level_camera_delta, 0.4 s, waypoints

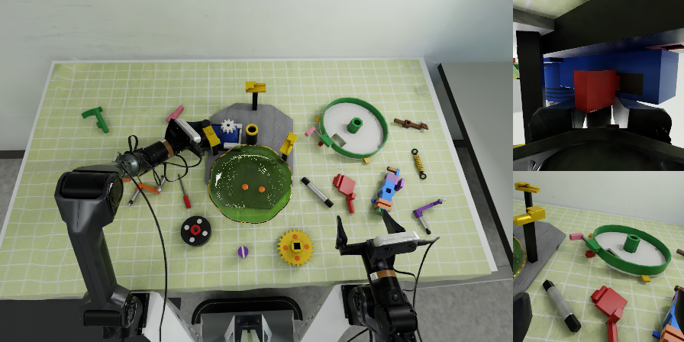R 277 706 195, -8 24 97, 98 -14 12, 102. L -129 794 495, 71 26 65, -67 -1 74, 26. Camera 868, 3 91 41, 100 -3 0

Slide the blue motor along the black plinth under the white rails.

L477499501500500500474
